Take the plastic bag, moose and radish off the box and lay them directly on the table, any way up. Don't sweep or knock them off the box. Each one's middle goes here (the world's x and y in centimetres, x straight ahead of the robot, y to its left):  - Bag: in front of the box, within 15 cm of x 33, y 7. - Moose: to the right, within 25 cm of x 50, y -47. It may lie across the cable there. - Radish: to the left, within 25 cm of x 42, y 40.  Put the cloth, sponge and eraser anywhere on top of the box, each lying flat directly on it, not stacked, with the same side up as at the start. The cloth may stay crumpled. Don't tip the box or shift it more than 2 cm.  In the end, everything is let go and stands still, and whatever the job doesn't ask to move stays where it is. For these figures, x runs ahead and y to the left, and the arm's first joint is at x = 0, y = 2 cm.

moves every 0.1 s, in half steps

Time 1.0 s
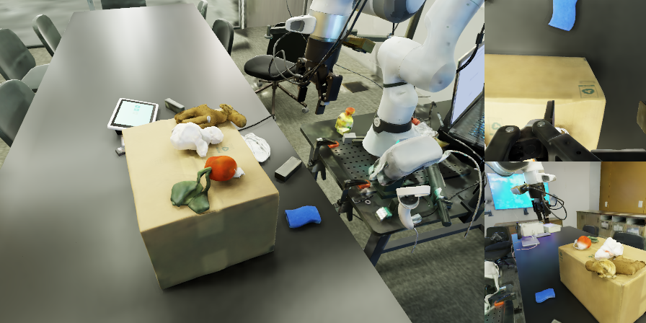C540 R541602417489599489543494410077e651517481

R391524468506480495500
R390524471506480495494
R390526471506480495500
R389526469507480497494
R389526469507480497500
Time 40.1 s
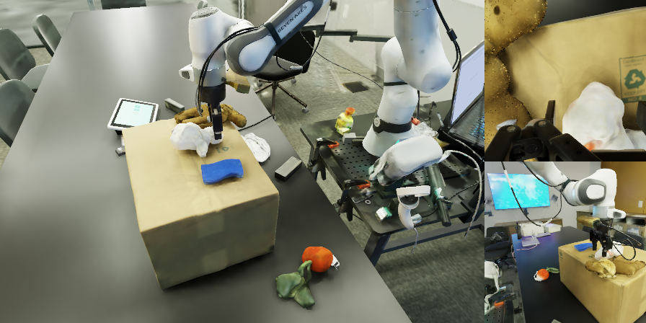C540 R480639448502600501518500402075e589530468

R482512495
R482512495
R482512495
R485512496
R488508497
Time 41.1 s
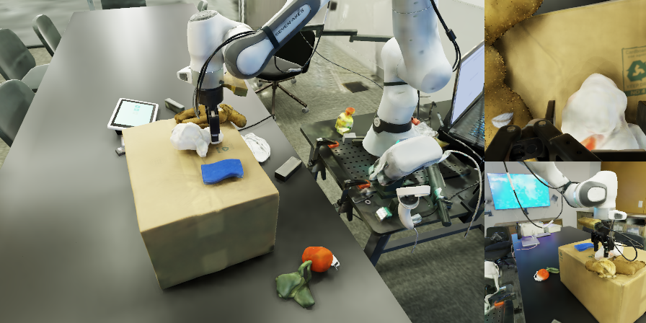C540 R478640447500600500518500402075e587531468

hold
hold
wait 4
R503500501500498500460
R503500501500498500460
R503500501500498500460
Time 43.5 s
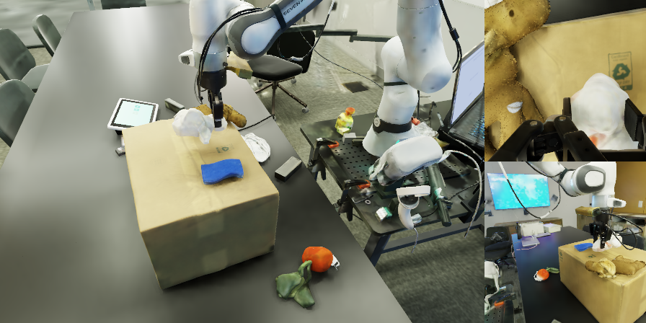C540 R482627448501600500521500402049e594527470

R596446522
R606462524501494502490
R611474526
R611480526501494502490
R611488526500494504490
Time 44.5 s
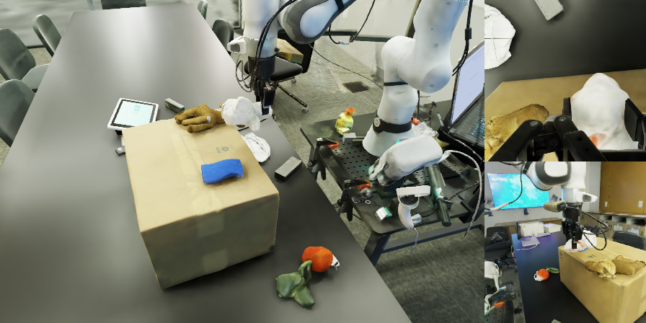C540 R517623455504600500527499404049e625516476

R592528519500494509490
R589534517500494509490
R584542515500494509490
R581548514500494509490
R571556511500494509490
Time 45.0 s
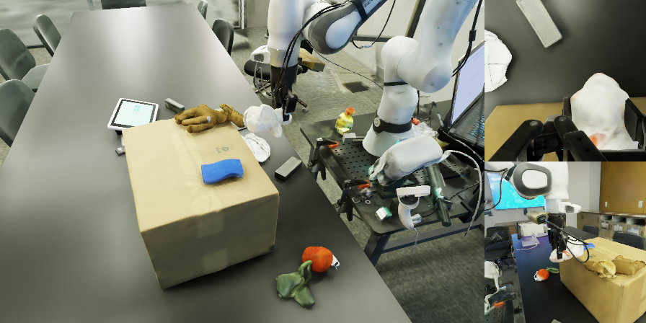C540 R533631458504600501531499405049e636515478

R566562509498494510490
R556568507498494510490
R551572505499494507490
R543576502499494507490
R536578501499494507490
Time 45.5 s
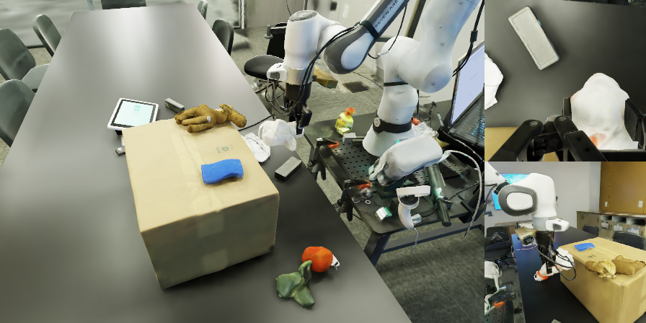C540 R544645459503600500534499406049e639515479

R528582498499494507490
R523588496501494506490
R515594495500494504490
R512598492500494504490
R507600492500494504490
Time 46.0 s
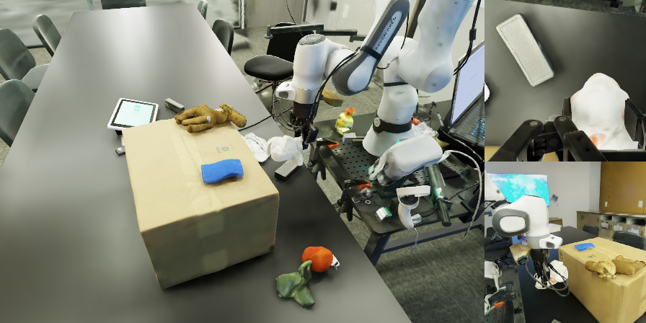C540 R550661460501600500537499407049e631516477

R503600492500494504490
R499602489501494502490
R497602488501494502490
R494604487501494502490
R492606486501494502490
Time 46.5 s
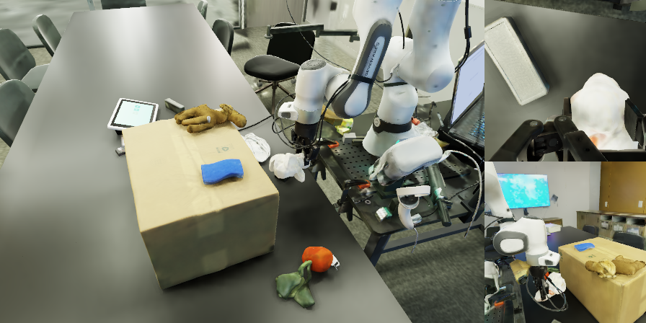C540 R553678459501600500540499408049e613519471

R487606486501492502490
R483604486499492503490
R479580488499494503490
R479572492
R477562493
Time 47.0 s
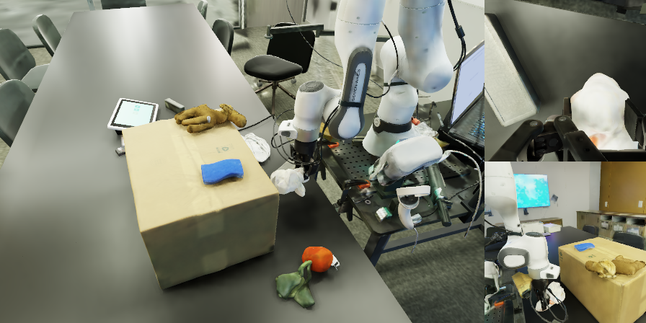C540 R554693458502600501543500410049e595527465

R479556492
R481550491
R481536491
R481530491
R481524493498498505490
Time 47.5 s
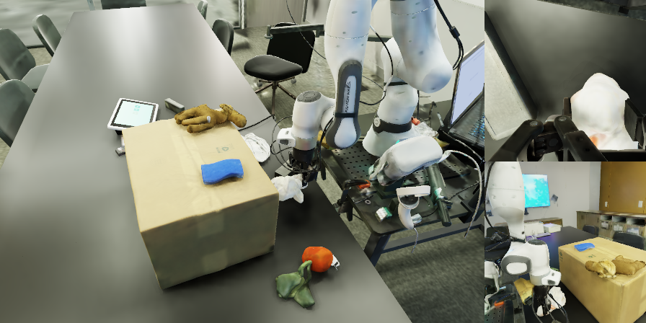C540 R553700458503600501543500410049e586533464

R481524493498498505490
R483524492498498505490
R483524492
R483524492
R483520492
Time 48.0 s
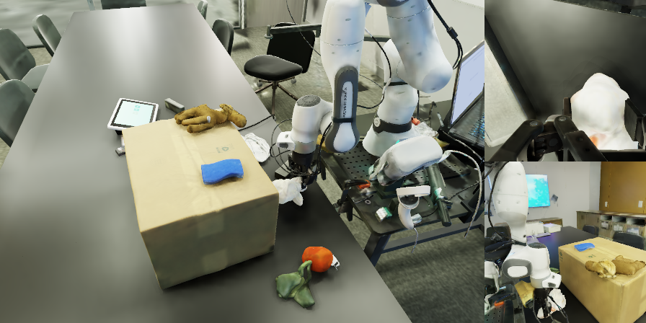C540 R553703458502600501543500410049e583536464

R485514491
R485508491
R485504491496500506521
R483502492496500506521
R484502494498500505521
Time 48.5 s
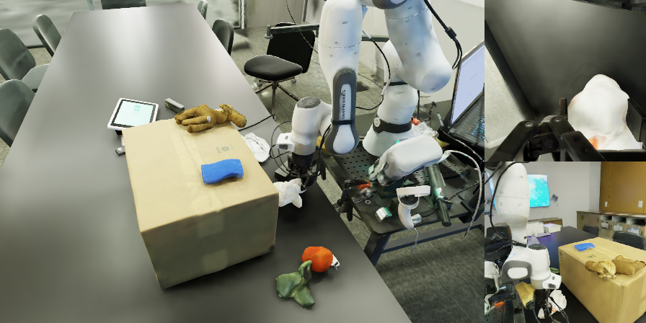C540 R552705457501600501543500410060e581537464

R489502496497500503515
R492502497498498501505
R497502497
hold
hold
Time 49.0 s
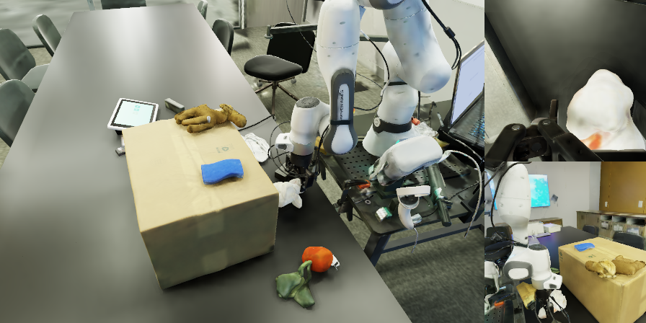C540 R551705457500600500543500410070e580538465

hold
hold
hold
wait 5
R501468502
R501436502
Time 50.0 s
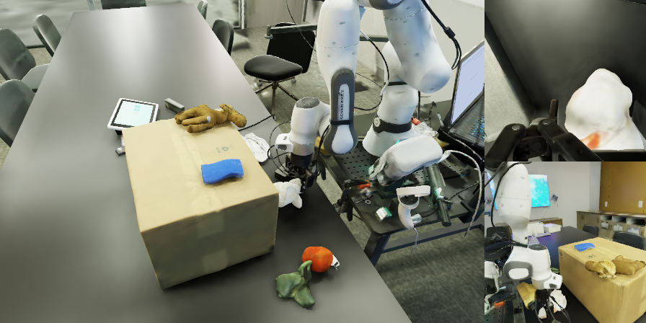C540 R551705457500600500544500410070e581537465

R501412513500492500500
R502392523500484500500
R504398547501474502500
R505412568502470499500
R504442586502468499506
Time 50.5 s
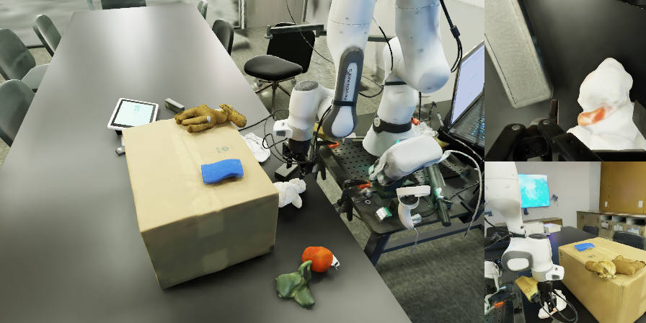C540 R548692462499600499554500416070e592528469

R503468593502466499506
R505482568502476499505
R506500557501476497500
R502508543499478498500
R500512539499478498500
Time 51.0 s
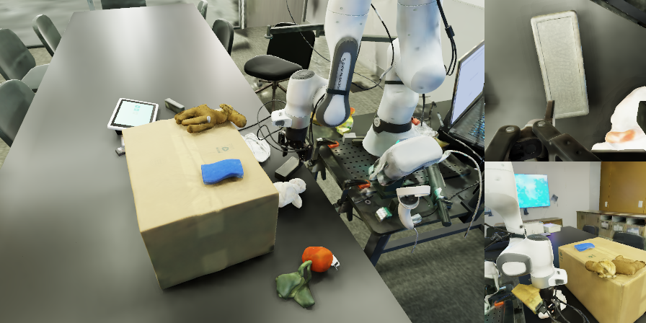C540 R548690475499600500565501424076e594526476

R501512530499482498500
R497516523500484500500
R492516517500486500500
R490518516499488503500
R488518517499488503500
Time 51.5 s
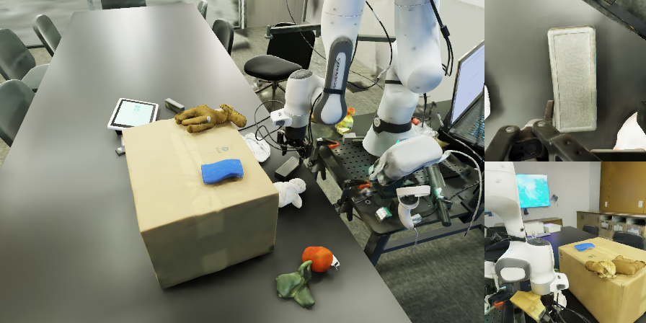C540 R549692480501600500571499430076e592527479

R489516518499490503500
R488516517500490500500
R489516514500490500500
R488512512501492502500
R491510509501494502500
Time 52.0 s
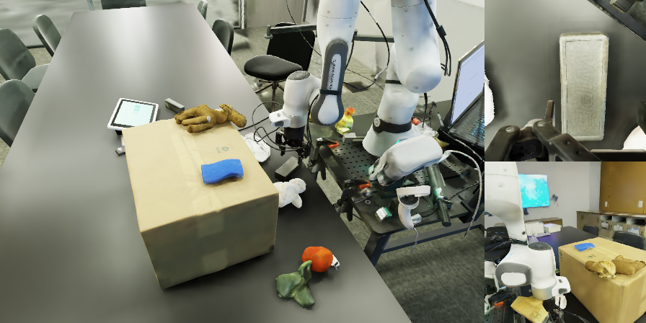C540 R548695483501600500574499433076e589529482

R490506507
R491504504
R491502504
R493502503
R493502503
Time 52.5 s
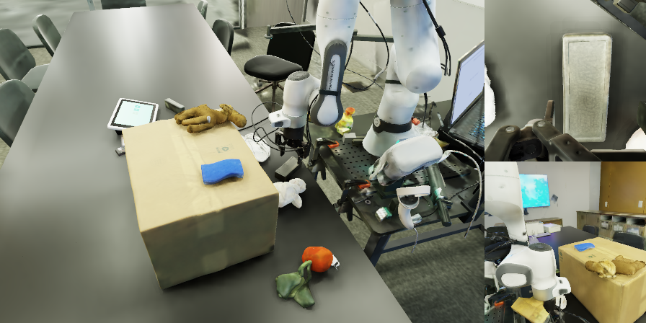C540 R547695483501600500575499434076e588529482

R495502502
R496502502
hold
hold
hold
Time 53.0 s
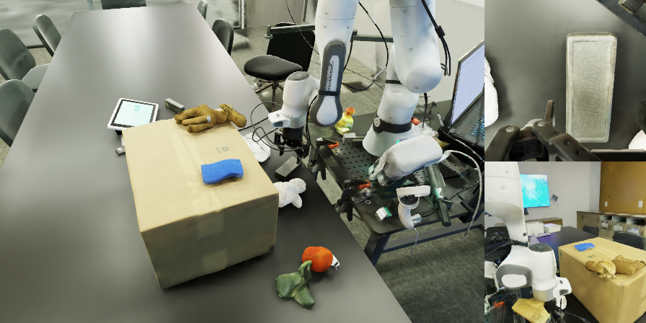C540 R547696484500600500576500435076e587530482

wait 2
R500520500
R498536501
R501538502
R500544500
R498544501
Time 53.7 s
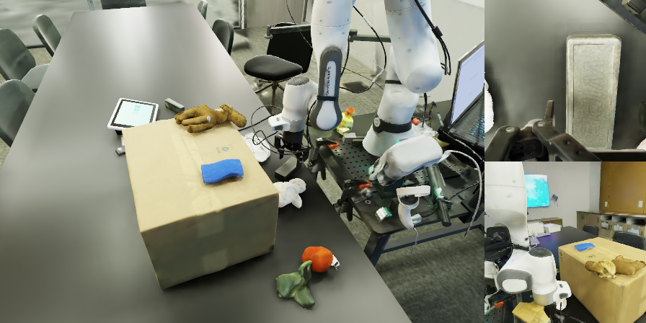C540 R547700484500600500576500435076e582534482

R497540499
R497536499
R497528499
R497522499
R498520501
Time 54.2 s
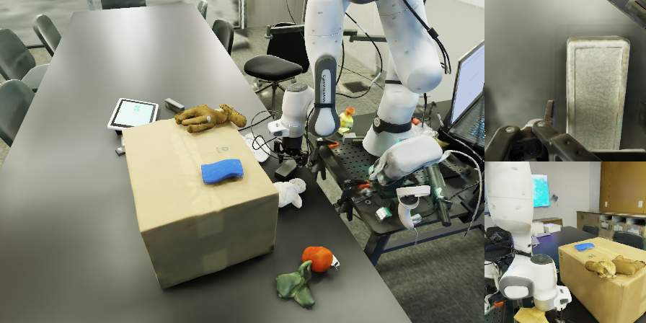C540 R547706484500600500576500435076e577539483

R498520501
R498520501
R497516499
R497510499
R499506498
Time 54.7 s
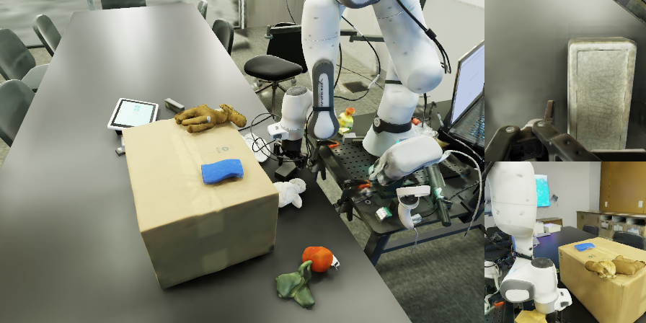C540 R547709484500600500576500435076e574541483

hold
hold
hold
hold
R500500500500498500460
R500500500500498500460
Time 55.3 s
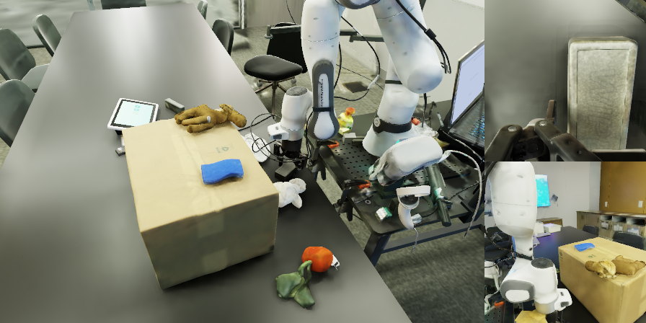C540 R547709484500600500576500435074e574541483

R500500500500498500460
R500500500500500500460
R500500500500500500460
R500500500500500500460
R500500500500500500460
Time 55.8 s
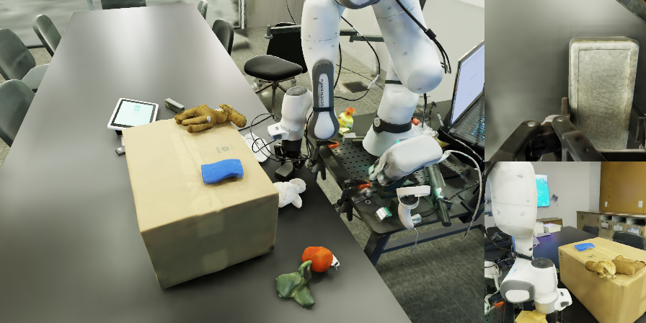C540 R547709484500600500576500435052e575540483

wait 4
R500466500
R499432498
R492388486504488500490
R489350476508478498490
R486326460510470498490
R497358464508478498490
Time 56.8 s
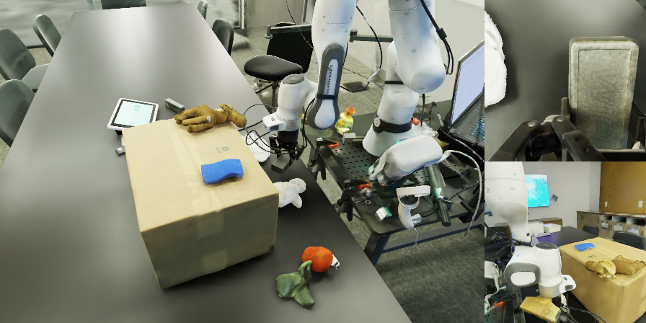C540 R542696482499600503582502442052e585531478

R499358459508478498490
R498362457507476497490
R488356450507474497490
R475348441505474498490
R466344436504472498490
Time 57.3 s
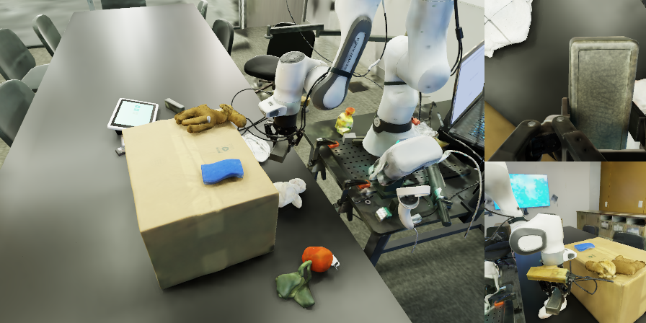C540 R535671471498600507592504460052e610519474

R460348432501470497490
R455354430498468496490
R449364427495470494490
R446372419490470493490
R444388420490472492490
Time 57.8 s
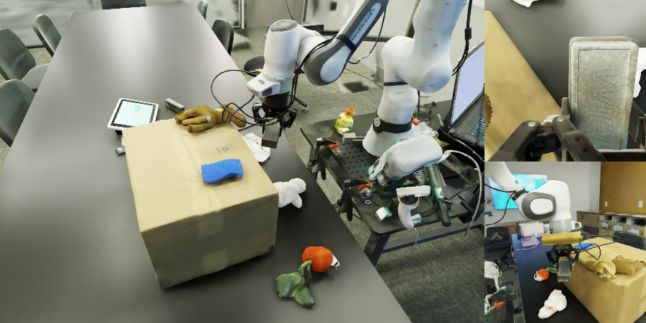C540 R523646459496600506598505479052e622516474

R445402422488474492490
R449418427490478492490
R451434430489482490490
R449448431489482490490
R446456430489484490490
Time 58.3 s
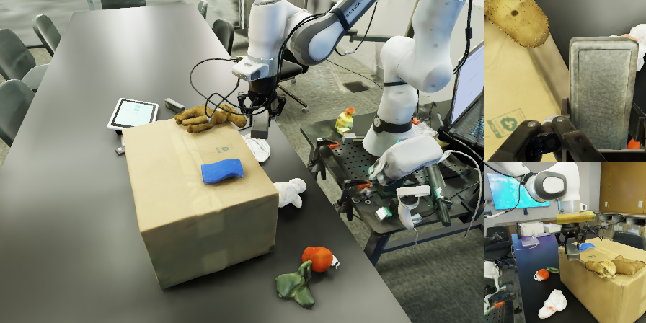C540 R513631448497600501600503493052e620517473

R443460427489484490490
R440462426489484490490
R439464424489484490490
R436468423491484489490
R434472422491484491490
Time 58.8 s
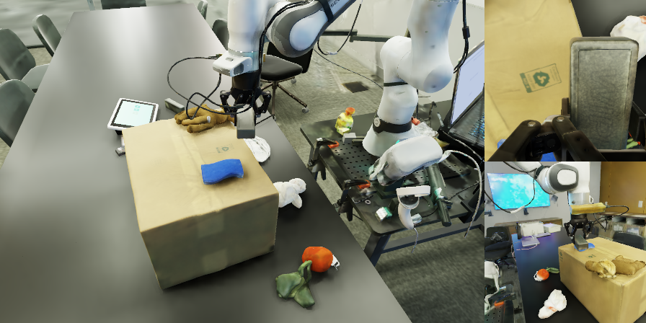C540 R502625438498600497600502502052e612519471

R433474421491484491490
R432478419491484491490
R432482419491486491490
R430486418492486493490
R428488419494486492490
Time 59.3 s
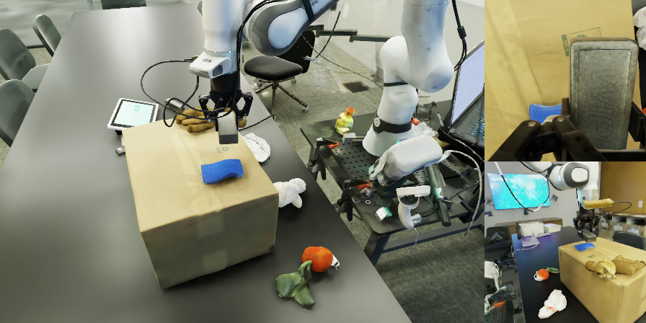C540 R488621426499600495599501512052e598525466

R428492419494486492490
R426496420497486493490
R424500420498484495490
R425506422500484496490
R424512425503484497490
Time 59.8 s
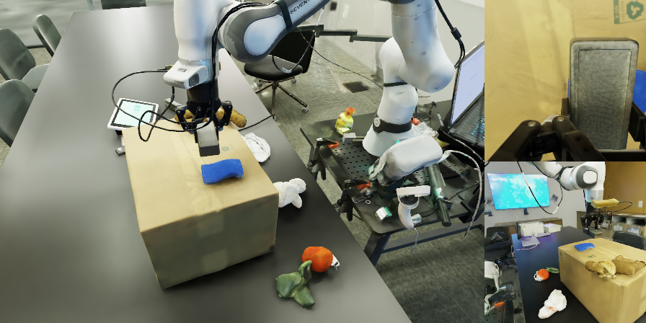C540 R476621413500600494598501520052e585535461

R425518427503486497490
R426526428505486498490
R425534433505486498490
R432544437505486498490
R437552443504488498490
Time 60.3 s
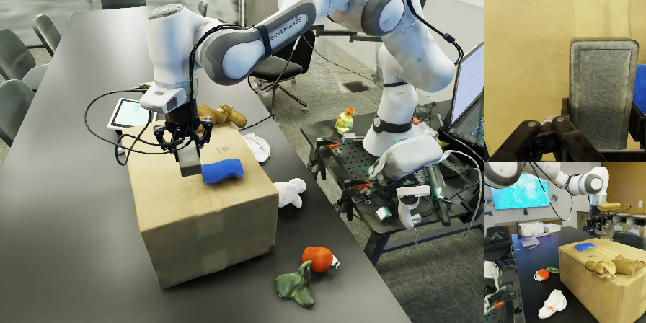C540 R464628402500600498596500529052e573551453

R452540458502490499490
R464540470502492499490
R475534479502494499490
R484528483
R489524485
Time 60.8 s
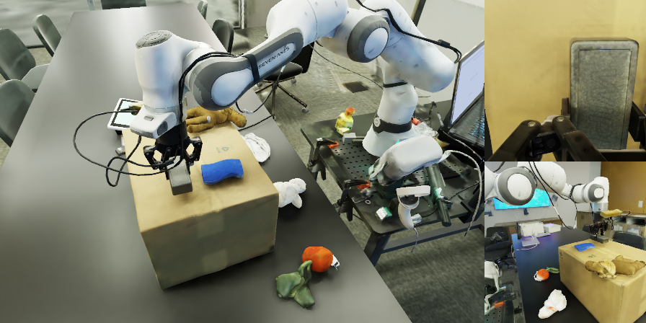C540 R458638398499600500595501532052e566564449

R495514489
R497510493
R500508496
R500508496
R502510495
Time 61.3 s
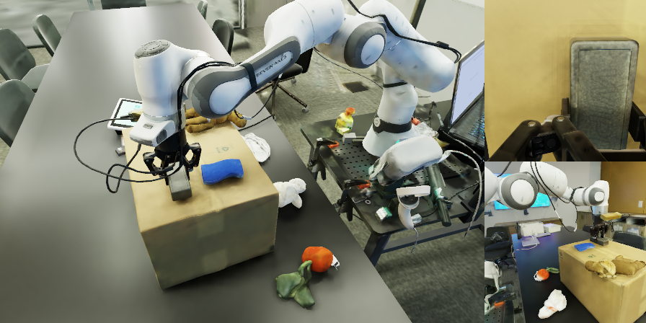C540 R457642397500600501595500532052e565567449

R500510496
R499512494
R499508494
R499504494
R499500494
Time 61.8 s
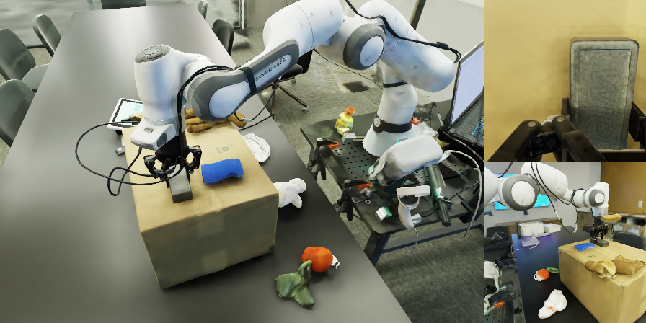C540 R458644397500600501595499532052e565568449

R499500494498498501520
R499500494498498501520
R499500494497498499520
R502500495497498499514
R502498495
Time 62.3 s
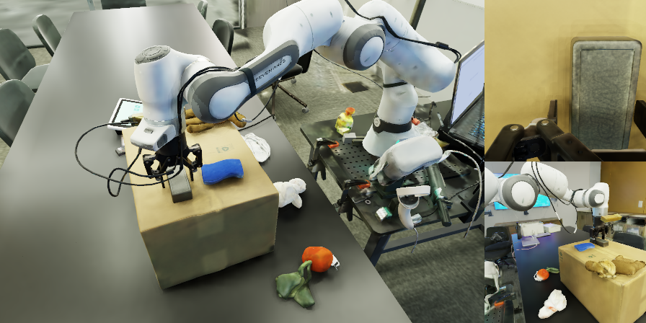C540 R457644397500600501594500533072e565568448

R500496496
R501496497
hold
hold
hold
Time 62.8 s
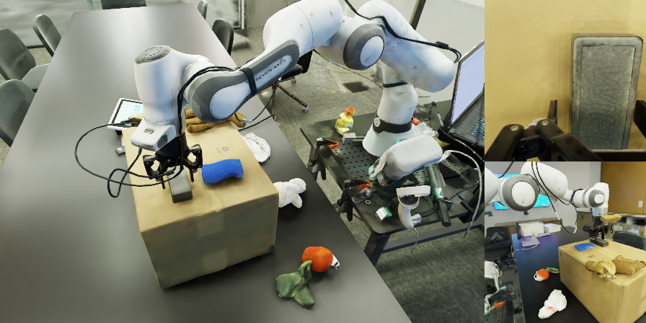C540 R457644397500600500594500534072e565568449

hold
hold
hold
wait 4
R503468501
R503436501
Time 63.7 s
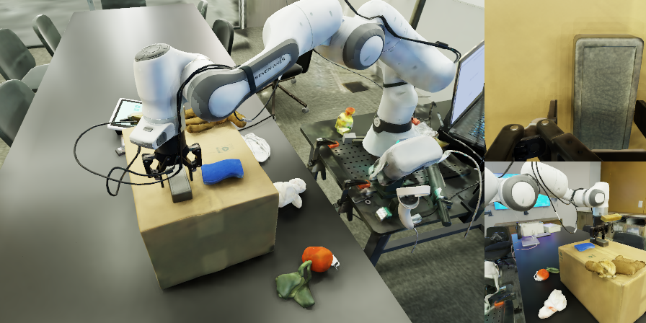C540 R457642396500600499594501534072e565567449

R505408522502494499500
R513392543502492499500
R519402566501490497500
R524418581503490497500
R533440592502490495500
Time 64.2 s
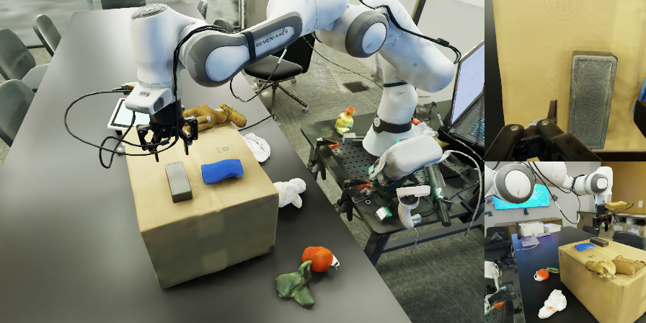C540 R455625404497600499592503538072e567561453

R539456594504490494500
R544470596502490495500
R543476595502492495500
R543484595500492496500
R543488595498492496500
